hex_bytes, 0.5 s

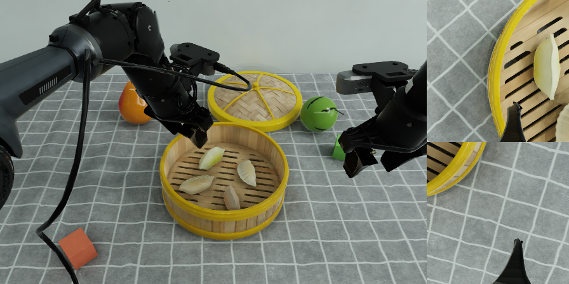R 219 361 345, -10 98 17, 96 6 27, 55. L -41 393 451, 26 94 21, 75 -6 -66, 55. Camera 503, 0 68 73, 100 0 0

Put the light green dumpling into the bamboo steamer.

8008008008008008006F95CA67960E800800800715
